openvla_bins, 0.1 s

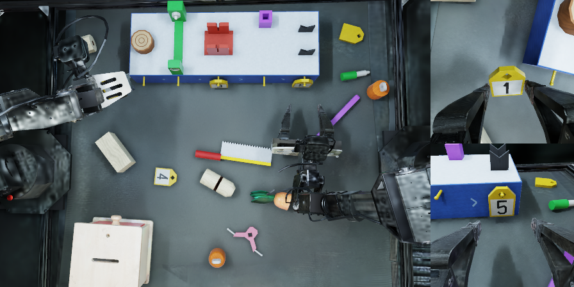R 206 -79 816, 5 -97 26, 100 4 -6, 60. L -238 -125 811, 3 -31 95, 95 -29 -13, 41. Camera 868, -6 -8 -99

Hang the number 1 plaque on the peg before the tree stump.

128 128 128 128 128 128 255 137 131 130 150 124 135 126
